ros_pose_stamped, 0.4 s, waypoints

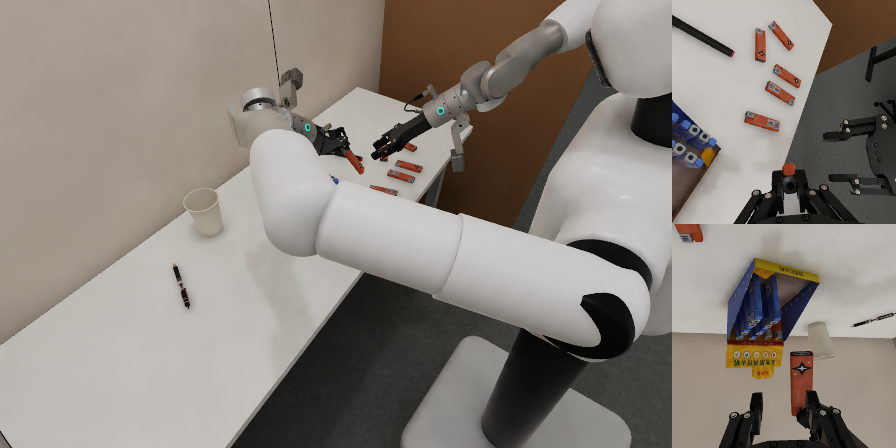R 456 -85 211, 64 42 -64, -48 87 9, 39. L 514 -25 224, -8 -76 -65, -66 -45 60, 12. Camera 64 535 750, 44 -51 -74, -77 -64 -1
right_pose: {position: {x: 0.4560, y: -0.0846, z: 0.2112}, orientation: {x: -0.209, y: 0.881, z: 0.145, w: 0.399}}
right_gripper: {position: 0.0392}
left_pose: {position: {x: 0.5136, y: -0.0251, z: 0.2236}, orientation: {x: 0.843, y: -0.337, z: 0.113, w: 0.403}}
left_gripper: {position: 0.0117}

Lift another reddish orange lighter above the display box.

right_pose: {position: {x: 0.4643, y: -0.2093, z: 0.1438}, orientation: {x: -0.175, y: 0.954, z: 0.081, w: 0.230}}
right_gripper: {position: 0.0399}
left_pose: {position: {x: 0.5461, y: 0.0019, z: 0.2058}, orientation: {x: 0.918, y: -0.209, z: 0.224, w: 0.251}}
left_gripper: {position: 0.0000}
